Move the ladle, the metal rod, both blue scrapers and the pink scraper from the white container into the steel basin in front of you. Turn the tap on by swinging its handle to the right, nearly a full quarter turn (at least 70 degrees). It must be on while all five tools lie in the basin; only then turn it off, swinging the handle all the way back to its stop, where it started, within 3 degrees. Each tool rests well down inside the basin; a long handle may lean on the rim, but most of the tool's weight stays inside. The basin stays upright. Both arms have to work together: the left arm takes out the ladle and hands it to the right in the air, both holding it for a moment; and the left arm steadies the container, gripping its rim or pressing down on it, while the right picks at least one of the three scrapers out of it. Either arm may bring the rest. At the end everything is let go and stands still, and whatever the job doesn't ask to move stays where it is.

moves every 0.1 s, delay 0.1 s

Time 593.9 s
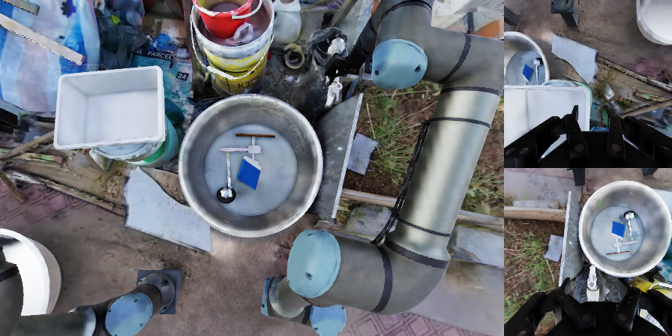C579 R564652339500600500401500516088 L329658310517599502402517491049

hold
hold
hold
hold
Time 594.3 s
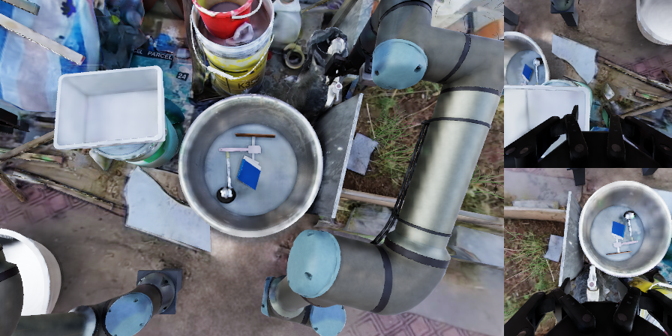C579 R564652339500600500401500516088 L329658310517599502402517491049

done
